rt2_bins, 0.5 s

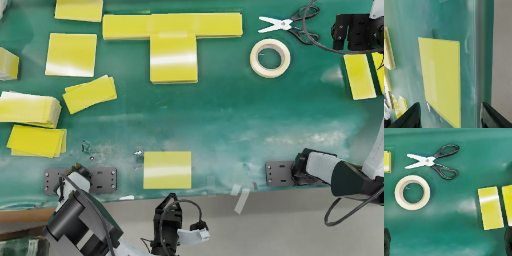R 277 -359 318, 50 -2 -87, -2 -100 0, 98. L -72 52 56, 75 -14 -64, -64 5 -76, 52. Camera -47 0 993, 19 -1 -98, -3 -100 0

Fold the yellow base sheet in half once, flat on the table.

0 128 128 128 128 128 128 0 127 128 143 125 141 122 102
